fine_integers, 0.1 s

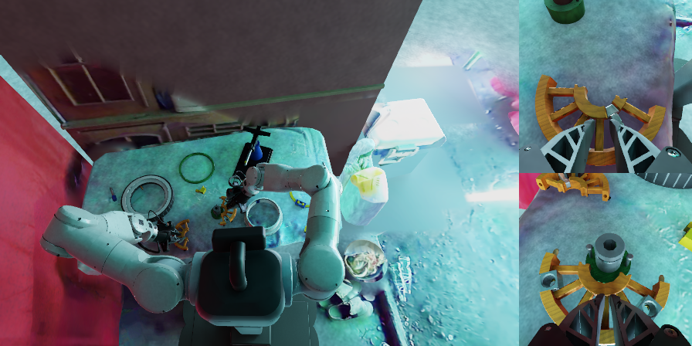R 400 64 45, -14 58 -80, 97 23 0, 8. L 281 288 29, 13 -49 -86, -97 -26 0, 16. Camera -169 -33 1320, 50 -3 -86, -5 -100 0
40048,6391,4518,-16030,-20364,-5331,773,28121,28784,2948,21919,-16774,5891,1578

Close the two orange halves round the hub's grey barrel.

40046,6387,4517,-16037,-20354,-5336,0,28207,28726,2729,21960,-16782,5853,1510
